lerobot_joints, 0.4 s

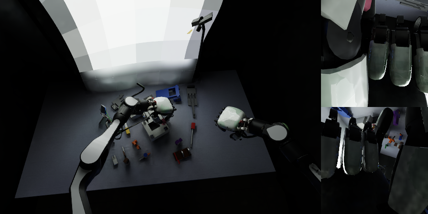R joints -15 -21 52 -121 32 42, 354 -314 195, -40 39 -83, -81 -57 13, 24, tips 51 99 65, 57 53 70, 21 75 0, 32 74 -16, 44 72 -32. L joints 19 -105 125 102 -53 -34, 489 -46 75, -63 -25 -73, 40 -92 -4, 13, tips 37 -90 65, 39 -56 72, 16 -76 5, 30 -74 -7, 46 -73 -20. Camera 135 9 953, 45 -5 -89, -11 -99 0
{"right_j1.pos": -14.7, "right_j2.pos": -20.7, "right_j3.pos": 52.1, "right_j4.pos": -121.5, "right_j5.pos": 32.2, "right_j6.pos": 41.5, "right_grip.pos": 26, "right_thumb_x.pos": 51.5, "right_thumb_y.pos": 99.0, "right_thumb_z.pos": 64.6, "right_index_x.pos": 56.7, "right_index_y.pos": 53.0, "right_index_z.pos": 70.1, "right_middle_x.pos": 20.9, "right_middle_y.pos": 75.2, "right_middle_z.pos": 0.1, "right_ring_x.pos": 32.0, "right_ring_y.pos": 74.0, "right_ring_z.pos": -15.8, "right_little_x.pos": 43.9, "right_little_y.pos": 72.3, "right_little_z.pos": -32.3, "left_j1.pos": 19.4, "left_j2.pos": -105.1, "left_j3.pos": 125.2, "left_j4.pos": 102.5, "left_j5.pos": -53.2, "left_j6.pos": -33.8, "left_grip.pos": 13, "left_thumb_x.pos": 37.4, "left_thumb_y.pos": -90.3, "left_thumb_z.pos": 65.1, "left_index_x.pos": 38.7, "left_index_y.pos": -55.8, "left_index_z.pos": 71.9, "left_middle_x.pos": 15.5, "left_middle_y.pos": -75.6, "left_middle_z.pos": 4.8, "left_ring_x.pos": 30.5, "left_ring_y.pos": -74.4, "left_ring_z.pos": -7.1, "left_little_x.pos": 45.8, "left_little_y.pos": -72.9, "left_little_z.pos": -19.7}

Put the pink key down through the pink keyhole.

{"right_j1.pos": -14.7, "right_j2.pos": -20.7, "right_j3.pos": 52.1, "right_j4.pos": -121.5, "right_j5.pos": 32.2, "right_j6.pos": 41.5, "right_grip.pos": 31, "right_thumb_x.pos": 51.5, "right_thumb_y.pos": 98.9, "right_thumb_z.pos": 64.6, "right_index_x.pos": 56.6, "right_index_y.pos": 53.8, "right_index_z.pos": 69.8, "right_middle_x.pos": 20.9, "right_middle_y.pos": 75.2, "right_middle_z.pos": 0.1, "right_ring_x.pos": 32.0, "right_ring_y.pos": 74.0, "right_ring_z.pos": -15.8, "right_little_x.pos": 43.9, "right_little_y.pos": 72.3, "right_little_z.pos": -32.3, "left_j1.pos": 19.6, "left_j2.pos": -104.5, "left_j3.pos": 123.5, "left_j4.pos": 102.3, "left_j5.pos": -52.1, "left_j6.pos": -33.4, "left_grip.pos": 0, "left_thumb_x.pos": 37.4, "left_thumb_y.pos": -90.5, "left_thumb_z.pos": 65.1, "left_index_x.pos": 38.7, "left_index_y.pos": -55.7, "left_index_z.pos": 71.9, "left_middle_x.pos": 15.5, "left_middle_y.pos": -75.6, "left_middle_z.pos": 4.8, "left_ring_x.pos": 30.5, "left_ring_y.pos": -74.4, "left_ring_z.pos": -7.1, "left_little_x.pos": 45.8, "left_little_y.pos": -72.9, "left_little_z.pos": -19.7}
